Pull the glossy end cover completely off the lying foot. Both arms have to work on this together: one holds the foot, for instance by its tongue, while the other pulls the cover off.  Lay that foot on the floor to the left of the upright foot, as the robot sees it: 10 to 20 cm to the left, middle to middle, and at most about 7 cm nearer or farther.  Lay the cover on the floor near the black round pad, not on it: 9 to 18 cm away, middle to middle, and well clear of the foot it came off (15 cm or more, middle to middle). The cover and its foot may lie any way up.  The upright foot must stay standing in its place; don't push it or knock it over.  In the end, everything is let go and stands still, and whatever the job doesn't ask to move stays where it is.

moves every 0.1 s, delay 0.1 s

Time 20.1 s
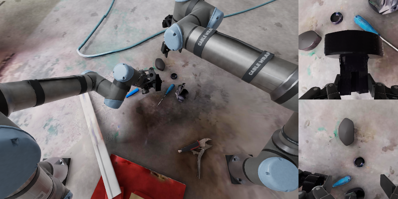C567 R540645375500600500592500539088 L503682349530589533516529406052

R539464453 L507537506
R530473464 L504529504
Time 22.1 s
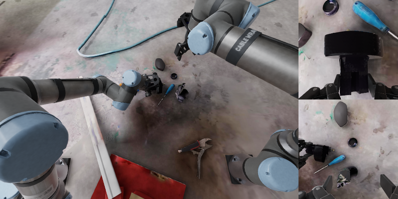C567 R551635362500600500592500539088 L505693350528590534517530406068

L497491497
L493480493
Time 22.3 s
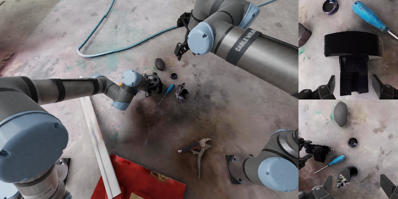C567 R551635362500600500592500539088 L505693350528590533517530406071

L490468489
L486458485
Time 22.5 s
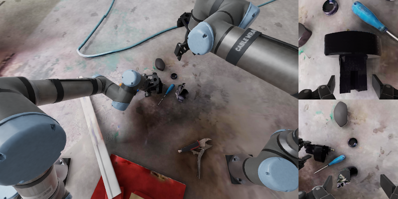C567 R551635362500600500592500539088 L504691349528590533517530406071

L482450482
L479445480
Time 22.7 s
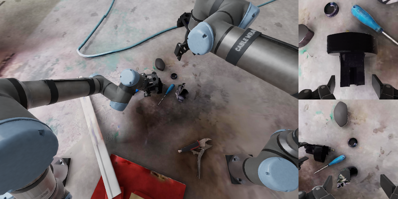C567 R551635362500600500592500539088 L502686347528590533517530406071

L476443479
L474442477
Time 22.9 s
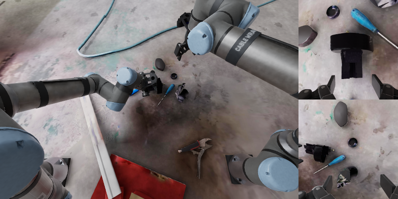C567 R551635362500600500592500539088 L500679344528590533517530406071

L472441477
L473446478
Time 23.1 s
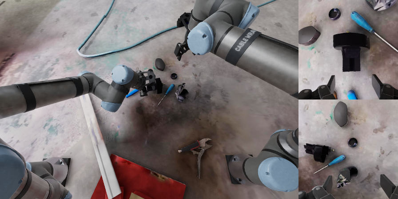C567 R551635362500600500592500539088 L497672341528590533517530406071

L475451480
L480462485
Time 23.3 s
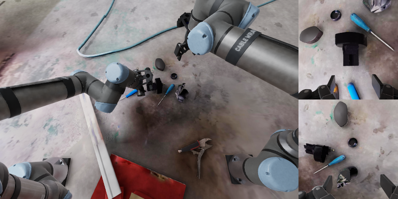C567 R551635362500600500592500539088 L493666339528590533517530406071

L485471489
L490481493
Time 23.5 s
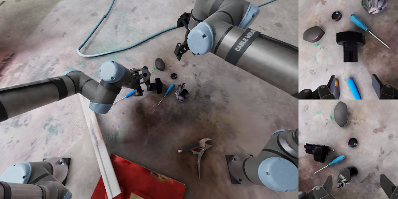C567 R551635362500600500592500539088 L491661337528590533517530406071

L494488496
L497493498
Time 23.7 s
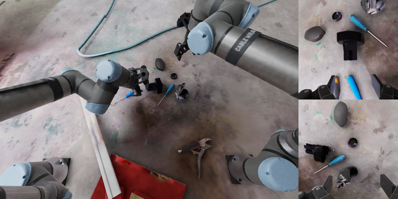C567 R551635362500600500592500539088 L490660336528590533517530406071

L498496500
L499497501
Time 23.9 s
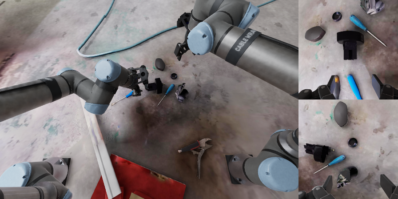C567 R551635362500600500592500539088 L490659336528590533517530406071

L499498501
hold
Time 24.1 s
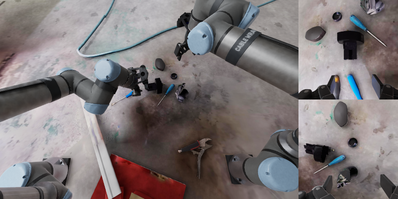C567 R551635362500600500592500539088 L490659336528590534517530406071

hold
hold
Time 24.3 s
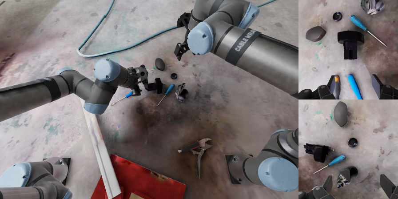C567 R551635362500600500592500539088 L490658336528590534517530406071

hold
hold
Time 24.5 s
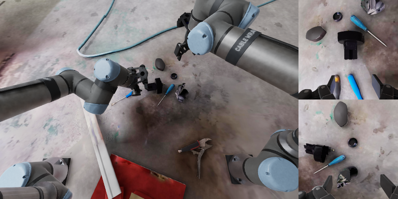C567 R551635362500600500592500539088 L490658336528590534517530406071

hold
hold
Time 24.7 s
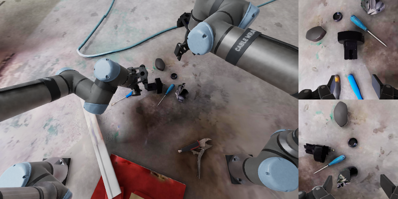C567 R551635362500600500592500539088 L490658336528590534517530406071

hold
hold
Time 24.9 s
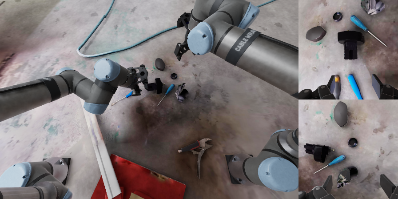C567 R551635362500600500592500539088 L490658336528590534517530406071

hold
hold
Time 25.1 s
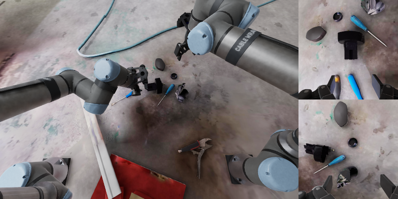C567 R551635362500600500592500539088 L490658336528590534517530406071

hold
hold
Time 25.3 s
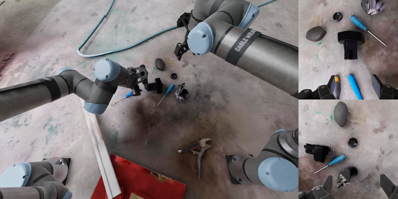C567 R551635362500600500592500539088 L490658336528590534517530406071

done
